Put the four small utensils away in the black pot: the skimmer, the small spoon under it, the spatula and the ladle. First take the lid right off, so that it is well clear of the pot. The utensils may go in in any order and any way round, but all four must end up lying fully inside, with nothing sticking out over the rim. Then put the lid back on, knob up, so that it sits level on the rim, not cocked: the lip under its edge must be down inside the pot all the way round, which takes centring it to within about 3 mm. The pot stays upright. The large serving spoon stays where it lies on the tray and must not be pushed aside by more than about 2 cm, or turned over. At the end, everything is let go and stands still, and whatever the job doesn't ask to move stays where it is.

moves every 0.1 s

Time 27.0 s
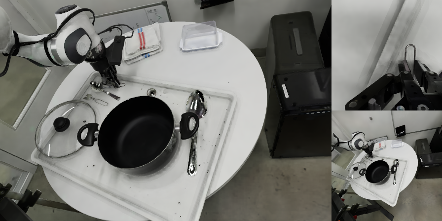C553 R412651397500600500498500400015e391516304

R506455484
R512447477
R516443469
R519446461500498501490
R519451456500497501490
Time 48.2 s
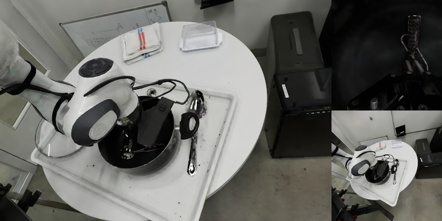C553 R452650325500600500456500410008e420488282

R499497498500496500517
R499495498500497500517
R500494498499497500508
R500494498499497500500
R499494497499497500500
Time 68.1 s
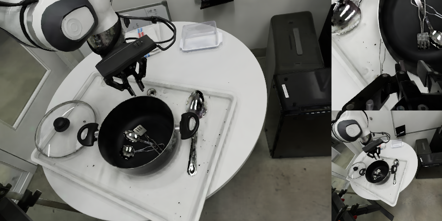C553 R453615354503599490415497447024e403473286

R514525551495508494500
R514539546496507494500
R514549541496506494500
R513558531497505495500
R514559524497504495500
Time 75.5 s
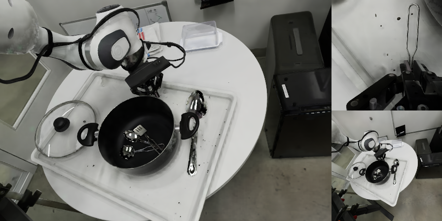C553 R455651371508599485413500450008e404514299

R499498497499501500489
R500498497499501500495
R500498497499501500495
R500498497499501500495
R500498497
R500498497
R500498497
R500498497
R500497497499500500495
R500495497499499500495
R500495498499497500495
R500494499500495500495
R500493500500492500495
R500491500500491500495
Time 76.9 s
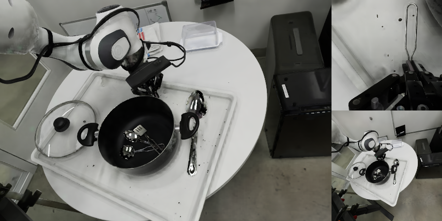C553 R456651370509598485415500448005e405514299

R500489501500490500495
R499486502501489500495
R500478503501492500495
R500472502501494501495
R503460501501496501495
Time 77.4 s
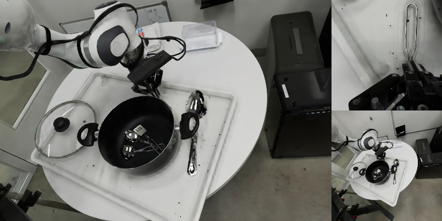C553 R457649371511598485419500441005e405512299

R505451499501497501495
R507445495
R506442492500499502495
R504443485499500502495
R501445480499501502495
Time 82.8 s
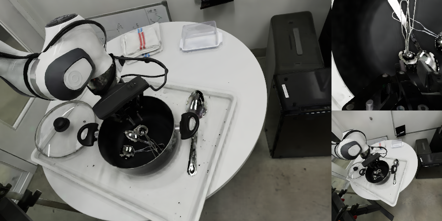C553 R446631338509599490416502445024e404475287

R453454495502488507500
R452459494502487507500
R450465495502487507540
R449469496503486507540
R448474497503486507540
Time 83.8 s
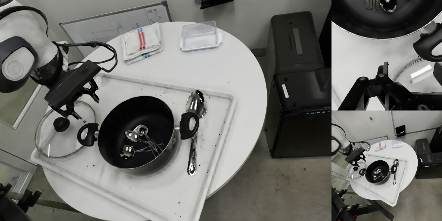C553 R413617343497600500435498424068e398461279

R450488502505488506500
R450490502505488506500
R451492502504489505500
R451494502504490505500
R452498502503492504500
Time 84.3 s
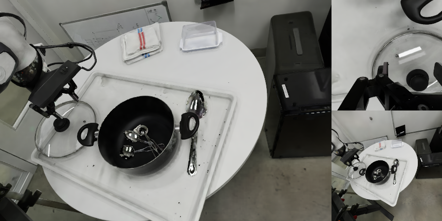C553 R392616347490599504446498416069e396460279

R451501503503493503500
R452508504502495502500
R453512504501498502500
R465511502
R474514502
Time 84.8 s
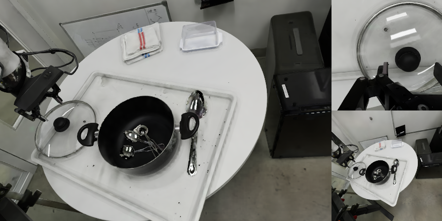C553 R377619349487599506451499413069e392462283

R482515502
R485515504
R487514504
R489513504
R492511504
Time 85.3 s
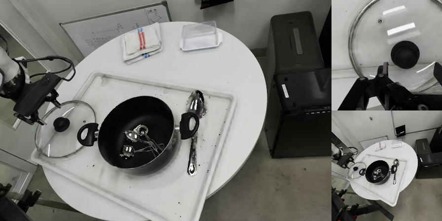C553 R370624349487599506451499413069e389466288

R494510503
R495509503
R496509502
R496509502
R497508502
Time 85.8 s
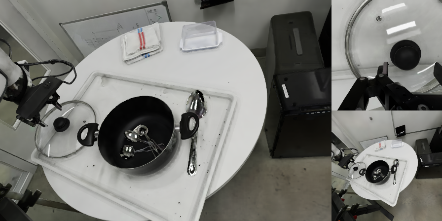C553 R369628350487599506451499413069e388468290

R498505502
R499503502
hold
hold
hold
hold
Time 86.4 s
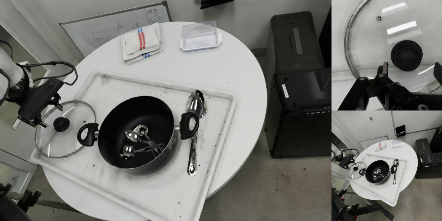C553 R369629350487599506450499413069e388470291

hold
hold
hold
hold
R502499499
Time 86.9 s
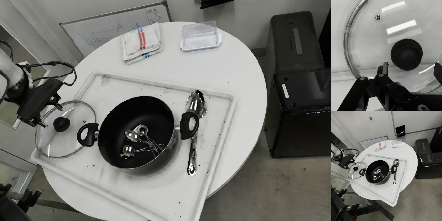C553 R368629350487599506449499414069e387470291

R502499499
hold
hold
hold
hold
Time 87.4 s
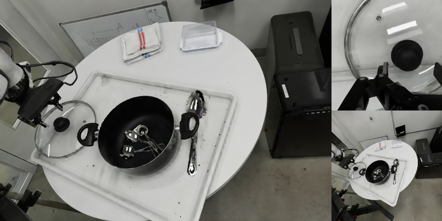C553 R368629350487599506450499413069e387470292

R498507500
R497513500
R497514500
R496518501
R496519502
R497518503
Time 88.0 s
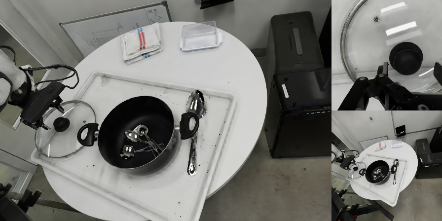C553 R368632350487599506450499413069e387472293

R498515503
R498514504
R498513504
R498513504
R497513503
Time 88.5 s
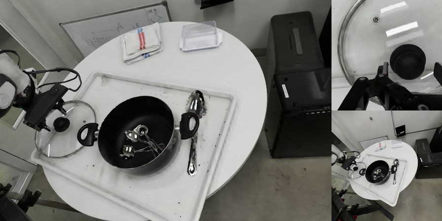C553 R367636350487599506450499413069e387475295

R497513503
R498511503
R498508503
R499506502
R499505502
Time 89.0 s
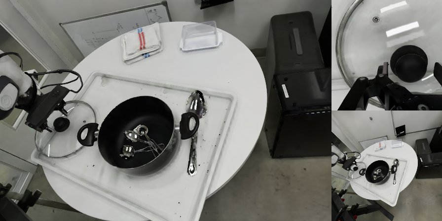C553 R367637350487599506450499413069e386477296

R499505502
R498505502
R498505501
R499504501
R499502501
hold
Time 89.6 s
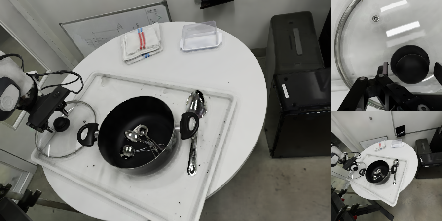C553 R367639351487599506450499413069e386478297

hold
hold
hold
R500499499500500500460
R500499499500500500460
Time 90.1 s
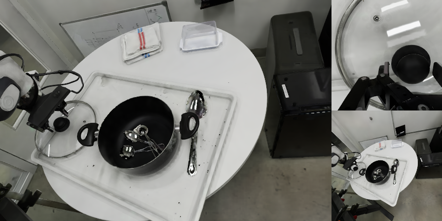C553 R367639351487599506450499413061e386478297

R500499499500500500460
R500499499500500500460
R500499499500500500460
R500499499500500500460
R500499499500500500460
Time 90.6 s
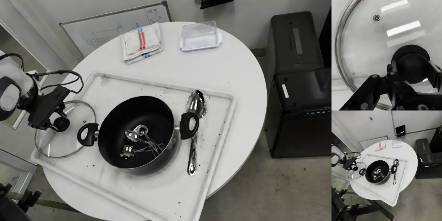C553 R367639351487599506451499413045e386477296

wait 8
R500492499
R500484499
R500470499
R501455499
R501442498499500499490
R503434496
R506431493497500498490
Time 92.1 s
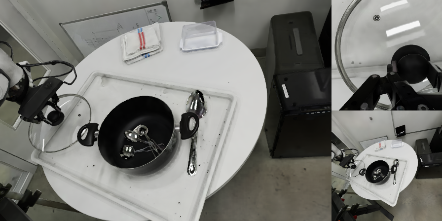C553 R367630352487599507450500413045e386471293

R508432491497500497490
R513435488497500497490
R516438486497500496490
R524445483497500496490
R531450481497500496490
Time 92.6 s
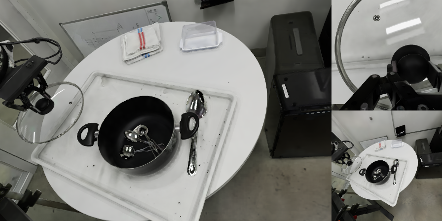C553 R373610351492600505450500413045e384456280

R538460480497500496490
R542468479497499497490
R545476479497498497490
R546481479497498497490
R546485480497498497490
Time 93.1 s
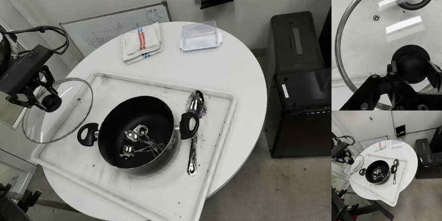C553 R389603345496600503448500414045e386450272

R547486481497497497490
R547486482497497497490
R547486483498497497490
R547486483498497498490
R547486484499497499490
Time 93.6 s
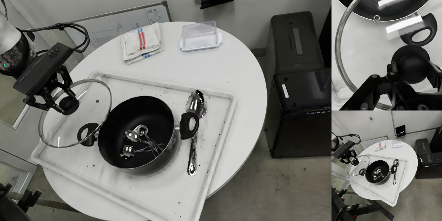C553 R406603340499600501448500415045e390449269

R548486484499497499490
R548486485499497500490
R548486486499497500490
R548487487499497500490
R548488489499497500490
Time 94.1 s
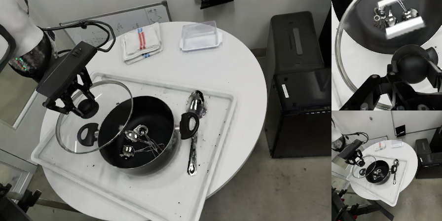C553 R424602333501600501448501414045e396449265

R547490489499497501490
R546493490499497501490
R543497492499498502490
R534499496499498502490
R527503499500498502490
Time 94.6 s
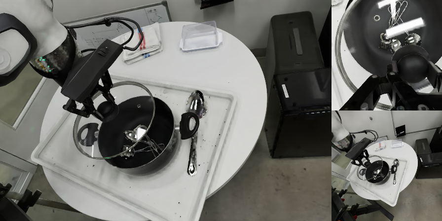C553 R440602328502600500448501414045e401450263

R522505501500497502490
R519505502500497502490
R517504502500497502490
R515504503
R513503504
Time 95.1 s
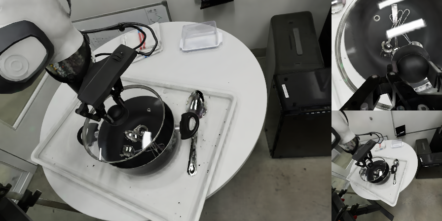C553 R445605326501600499449500414045e404453264

R511503504
R511503505
R509501505
R509501505
R508501505
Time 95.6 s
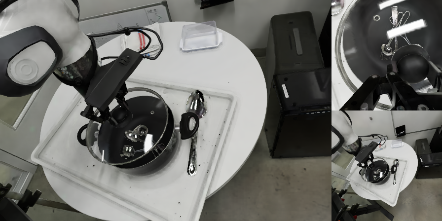C553 R446607326500600499449499414045e406455265

R508500506
R507498506
R507497506
R507496506
R507495506
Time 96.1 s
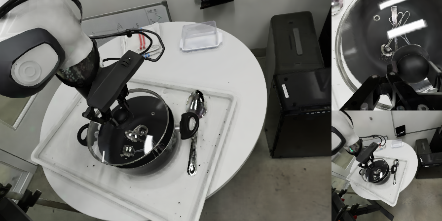C553 R446608326500600499449499414045e407455265

R507495506
R506496505
R503497504
R500499502
R498500501
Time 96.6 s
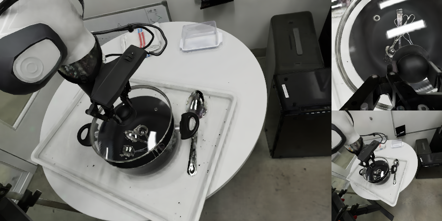C553 R449607327501600500451500413045e407455265

R497500501
R497500500
R498500500
hold
hold
hold
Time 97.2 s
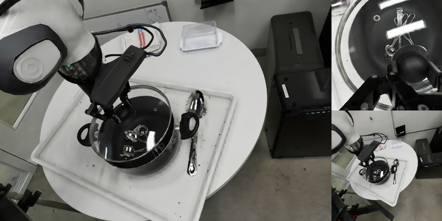C553 R448607328500600500451500413045e407456265

R498506499
R498513499
R498517499
R500520500
R502518502
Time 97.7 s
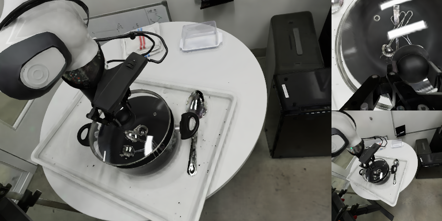C553 R447611327498600499451498413045e409457266

R504516503
R505514503
R505512502
R505510502
R504509502
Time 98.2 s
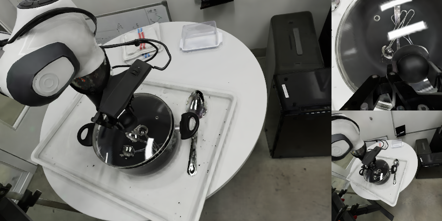C553 R447616327497600499450498413045e411460268

R504508502
R504507502
R503506502501499497490
R503506502
R503507502
R502507501
R502507501
R502508501
R502507501
R502507502
R502507502
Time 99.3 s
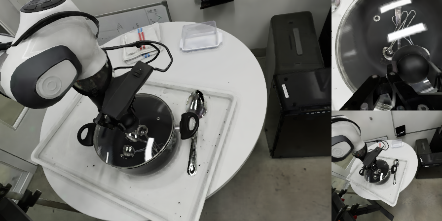C553 R448617327497600500450499413045e412461269

R502507502
R501506501
R500504502
hold
hold
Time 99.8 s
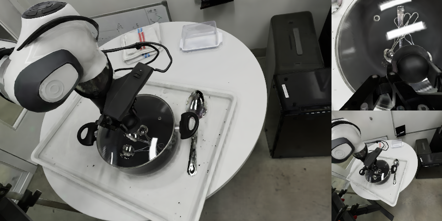C553 R448619327499600500451500413045e412462270

hold
hold
R500500500500501500516
R500500500500501500516
R500500500500501500516
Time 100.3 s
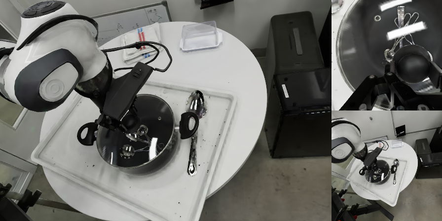C553 R448618328500600501451500413056e412462270

R499500499500501500510
R499501496
R499501495
R499501495
R499501496
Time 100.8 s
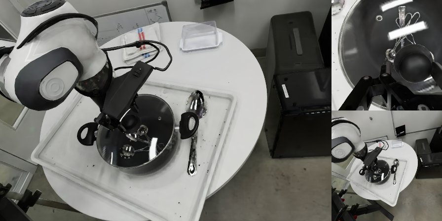C553 R448618328500600501450501413061e412462270

R498501496
R498501497
R498500498
R499489499500499500527
R500477500500499500527
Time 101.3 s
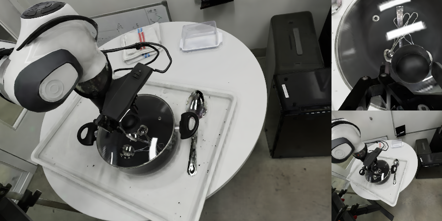C553 R448618328500600500450500413069e411462270

R500463500500499500524
R499451499499499500514
R497443496
R495439495
R493454494
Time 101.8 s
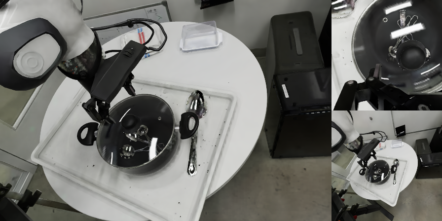C553 R450604329502600501450502413088e407455265

R492470493
R491485493499500503500
R492493494499500504500
R493496496500500504500
R494495497500500503500
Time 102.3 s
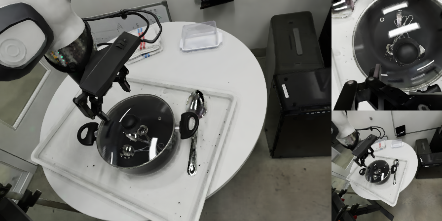C553 R449600328501600500450501413088e404451262

R496495498
R497495499
R498496499
R499497500
hold
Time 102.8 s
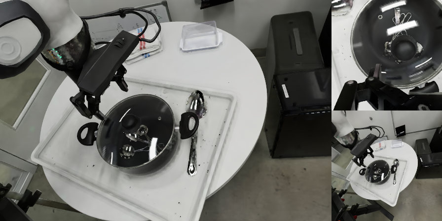C553 R448598328500600500450500413088e403450261

hold
hold
hold
hold
hold
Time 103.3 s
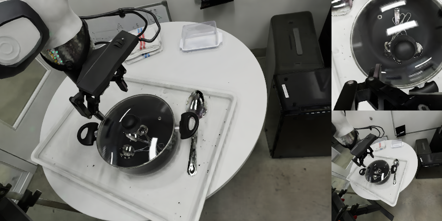C553 R448598327500600500450500413088e403450261

hold
hold
hold
hold
hold
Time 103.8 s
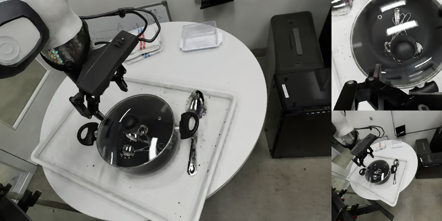C553 R448598327500600500450500413088e403450261

hold
hold
hold
hold
hold
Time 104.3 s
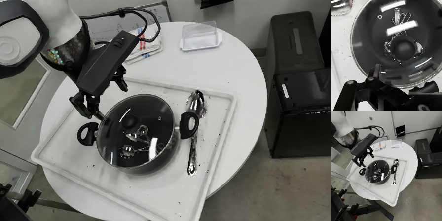C553 R448598327500600500450500413088e403450261

done
